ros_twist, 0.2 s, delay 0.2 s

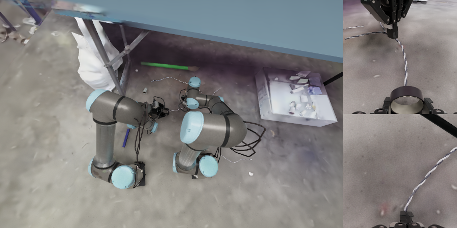R 490 -223 51, 0 0 -100, 62 79 0, 2. L 455 -51 23, 3 -82 -57, -100 -4 0, 44. Camera -12 22 1068, 39 -9 -92, -12 -99 5

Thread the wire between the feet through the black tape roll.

right_twist: {linear: {x: -0.019, y: 0.056, z: -0.009}, angular: {x: 0.00, y: 0.00, z: -0.18}}
right_gripper: {position: 0.000}
left_twist: {linear: {x: 0.000, y: 0.000, z: 0.000}, angular: {x: 0.00, y: 0.00, z: 0.00}}
left_gripper: {position: 0.005}
